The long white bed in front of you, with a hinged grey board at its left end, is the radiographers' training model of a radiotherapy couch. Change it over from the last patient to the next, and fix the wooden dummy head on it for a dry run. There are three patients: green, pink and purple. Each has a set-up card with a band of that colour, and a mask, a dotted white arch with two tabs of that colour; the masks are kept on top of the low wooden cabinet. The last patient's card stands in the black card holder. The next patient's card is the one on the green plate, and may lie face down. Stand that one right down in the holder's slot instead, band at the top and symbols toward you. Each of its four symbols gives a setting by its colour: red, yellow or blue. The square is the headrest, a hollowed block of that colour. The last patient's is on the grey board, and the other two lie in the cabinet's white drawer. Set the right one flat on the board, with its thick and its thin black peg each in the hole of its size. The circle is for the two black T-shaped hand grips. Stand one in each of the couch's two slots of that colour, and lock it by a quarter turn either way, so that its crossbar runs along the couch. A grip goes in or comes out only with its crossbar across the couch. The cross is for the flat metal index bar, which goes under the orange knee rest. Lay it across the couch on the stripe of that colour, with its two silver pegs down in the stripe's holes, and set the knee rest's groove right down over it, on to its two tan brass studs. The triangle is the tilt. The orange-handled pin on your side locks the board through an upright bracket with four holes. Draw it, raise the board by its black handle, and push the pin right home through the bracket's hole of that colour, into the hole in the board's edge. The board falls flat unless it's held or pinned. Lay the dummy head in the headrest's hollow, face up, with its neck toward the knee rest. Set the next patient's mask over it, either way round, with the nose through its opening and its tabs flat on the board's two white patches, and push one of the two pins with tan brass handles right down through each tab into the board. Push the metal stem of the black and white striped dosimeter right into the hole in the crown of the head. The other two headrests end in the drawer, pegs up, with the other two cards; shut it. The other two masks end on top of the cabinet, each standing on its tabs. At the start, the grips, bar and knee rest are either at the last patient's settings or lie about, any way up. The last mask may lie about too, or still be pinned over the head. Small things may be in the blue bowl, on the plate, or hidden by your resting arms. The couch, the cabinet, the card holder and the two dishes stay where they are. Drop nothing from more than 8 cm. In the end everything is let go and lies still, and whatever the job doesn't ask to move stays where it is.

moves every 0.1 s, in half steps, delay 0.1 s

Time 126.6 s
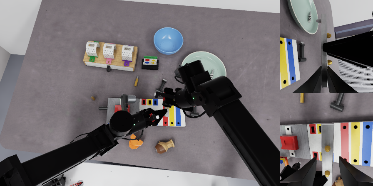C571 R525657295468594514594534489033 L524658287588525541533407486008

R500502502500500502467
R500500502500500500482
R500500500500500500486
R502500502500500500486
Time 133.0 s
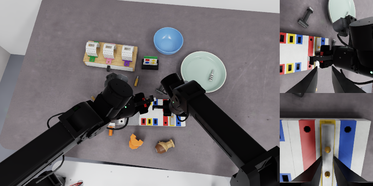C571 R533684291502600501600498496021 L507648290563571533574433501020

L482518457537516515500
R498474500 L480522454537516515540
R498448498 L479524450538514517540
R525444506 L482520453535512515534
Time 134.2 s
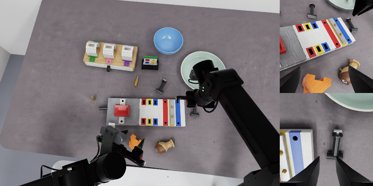C571 R556675298502600501600498496024 L496661265555562556582470452068

R539502513 L493508485514504505500
R513498507 L492514483519506506500
R496494504 L490522473525510508500
R496494504 L490522477521508508500
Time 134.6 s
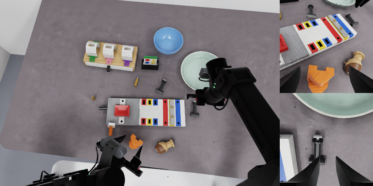C571 R563676299502600500600498496024 L495665260555557561581482444068

R496496502 L495516488521506506500
R498496502 L499516494523508506500
R498496502 L500520496521508508500
L502512498516506505500
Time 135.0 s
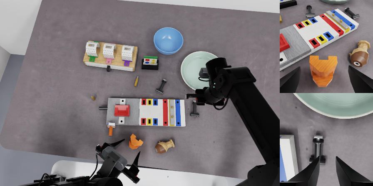C571 R563676300502600501600498497024 L493669258555553565578496438068

L502508502508502501500
L505508506
L505510508
L505510508
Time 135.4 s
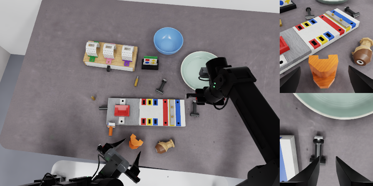C571 R563675300502600501600498497024 L494671259554550567577501437068

L504508504
L502504500
hold
hold
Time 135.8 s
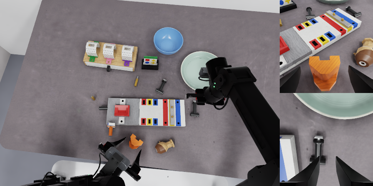C571 R563675300502600501600498497024 L494673260554550568578501437068

hold
L507520505
L511532513
L513532515
L511514507
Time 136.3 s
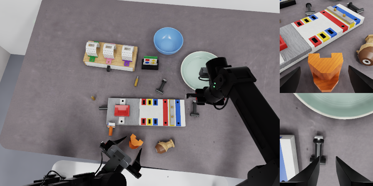C571 R563675300502600501600498497024 L495677261554551567578501437068

L510512505
L509514507
L507516507
L507514505
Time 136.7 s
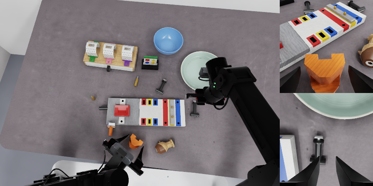C571 R563675300502600501600498497024 L497680263554550567578501437068

L506514503
L506512503502500498500
L505512506
L503508506
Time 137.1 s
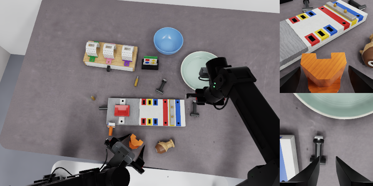C571 R563675300502600501600498497024 L498683264555550567577501437068

L502504502500500500460
L502502498500500500460
L500502498500500500460
L500500498500500500460
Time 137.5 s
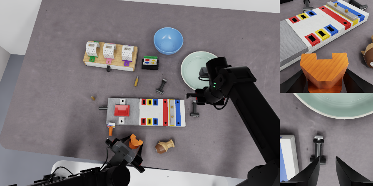C571 R563675300502600501600498496024 L498683265554549568578501437050

L500500498498500500460
L500500498498500500460
hold
hold
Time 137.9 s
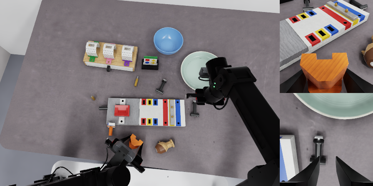C571 R563675300502600501600498496024 L498683265554550568578501437050

hold
hold
R530500501 L500488500
R560500503 L500474500
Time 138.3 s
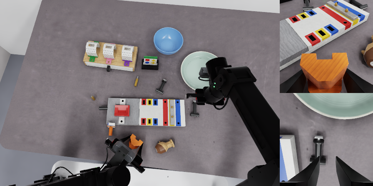C571 R563675300502600501600499497024 L498683264554550568578501437050

R562500503 L502472502
R532500501 L502476502505510510490
R506500499 L500478502510520523490
L505474506513528529490
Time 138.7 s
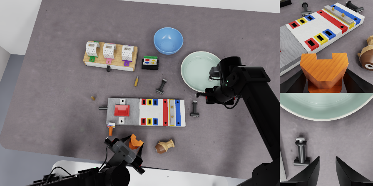C571 R572675300501600501600499496024 L498678264556552565573506432050

L509474509513530531490
L511478509513530531490
L513480509513530531490
L515484511513532531490
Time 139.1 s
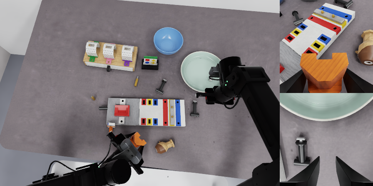C571 R572675300501600501600499496024 L501674265557559558556524421050

L517484513513532529490
L521486514513532531490
L523486516513530531490
L523486516513530529490
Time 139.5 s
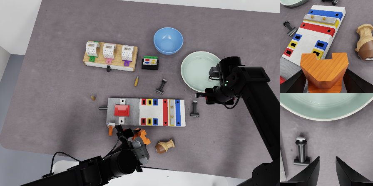C571 R572675300501600501600499497024 L505671268555566551534538414050

L524488518513532529490
L524490518513532529490
L526492518513532531490
L524494518513532531490
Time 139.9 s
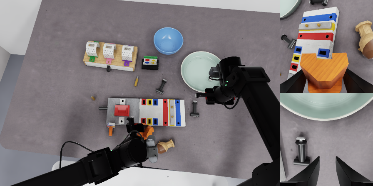C571 R572675300501600501600499497024 L509669271552572547512548413050

L522496516511532529490
L524498518511532529490
L528498520511532529490
L526498520511530529490
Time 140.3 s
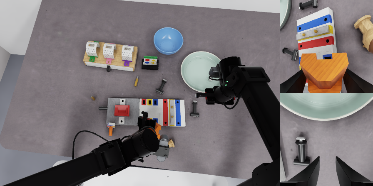C571 R572675300501600501600499497024 L514668274546578542485554417050

L522500516511530529490
L522502518511532531490
L524502520511532531490
L524504522511532531490
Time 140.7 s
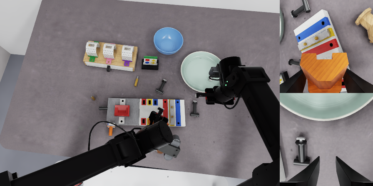C571 R572675300501600501600499497024 L519667277539583539459554426050

L522504520511530531490
L520506520511530531490
L518508521511530531490
L518510519511530531490
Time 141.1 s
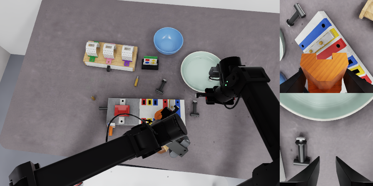C571 R572675300501600501600499497024 L525668281530587538436548440050

L518512519511532533490
L520512518511532533490
L518514517511532533490
L516516517511532533490
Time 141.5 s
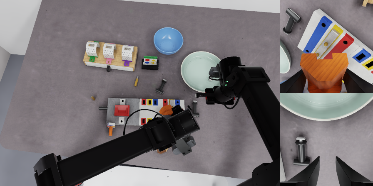C571 R572675300501600501600499497024 L530669285519589540416536460050

L513516515511532533490
L511518515509530533490
L509520513509530533490
L505524514509532533490
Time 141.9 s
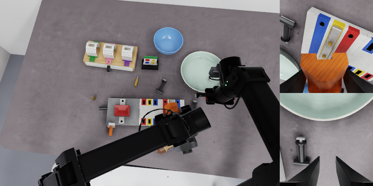C571 R572675300501600501600499497024 L533671288511589543405522479050

L503524512509530533490
L501518508506520524490
L496518504506518522490
L497520506506520522490
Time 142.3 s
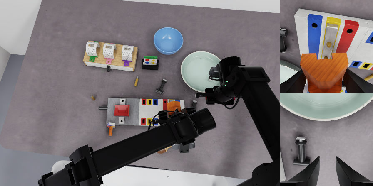C571 R572675300501600501600499497024 L534674290504588547400508494050

L499522506506520524490
L497522506503512516490
L494522505501506508490
L495522507
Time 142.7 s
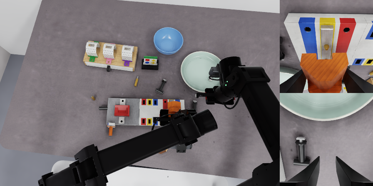C571 R572675300501600501600499497024 L535676290501587549400500502050

L494514505
L496506504
L496504504
L496504504
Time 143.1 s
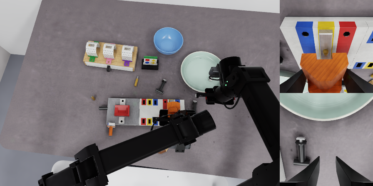C571 R572675300501600501600499497024 L534678291501587549400499503050

L494504505
L494504503
L496504502
L498504500
L498504500
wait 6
L500500502
L499500506500502502490
L498506504
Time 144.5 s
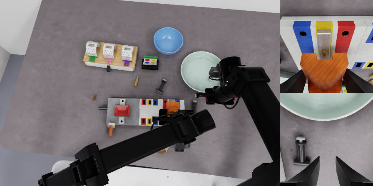C571 R572675300501600501600499497024 L534679291500587549400498503050

L500512502
L502512500
L502512500
L502514500
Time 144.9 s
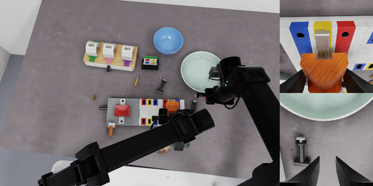C571 R572675300501600501600499497024 L534680292500587549400497504050

L502512500
L502514500
L502514500
L500512500
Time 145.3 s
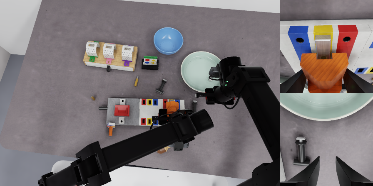C571 R572675300501600501600499497024 L534683292500587549400497504050

L500512500
L500514500
L502510500
L502506500
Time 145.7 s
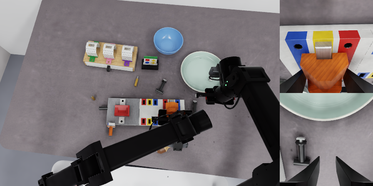C571 R572675300501600501600499497024 L534684292500587549400497504050

L500504498
L500504498
L500506498
L500504498
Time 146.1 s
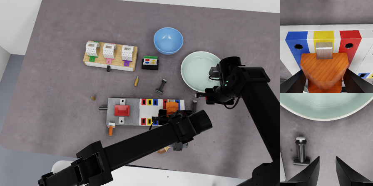C571 R572675300501600501600499497024 L534685292500587549400498504050

L500504498
L500504498
L500504498
L500504500500500500514
L500504498500500500514
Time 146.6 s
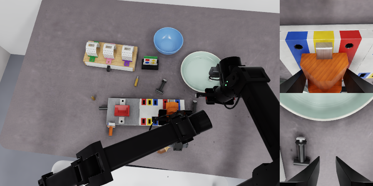C571 R572675300501600501600499497024 L534685292500587550400498504050

L500504498500500500511
L500504496
L499504494
L499504494
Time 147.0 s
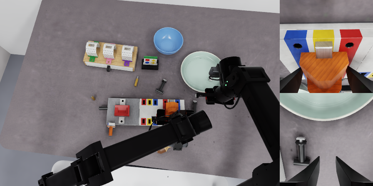C571 R572675300501600501600499497024 L534685292500586551400498503062

L499504494
L501480488
L500456482
L500434482
L501422488
